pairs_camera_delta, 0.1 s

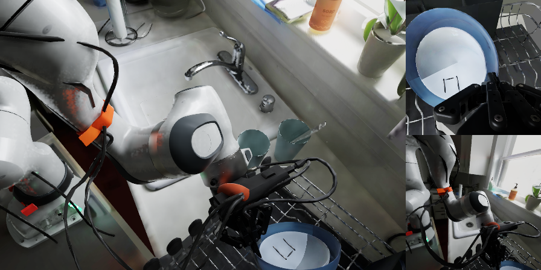R 105 236 555, 36 92 17, -89 39 -25, 3. Camera 932, 0 -58 -82

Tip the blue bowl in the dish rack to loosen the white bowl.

position x=+12 y=-15 z=-30 rotation rx=-19.8 ry=+8.4 rz=-4.6 grip=-3
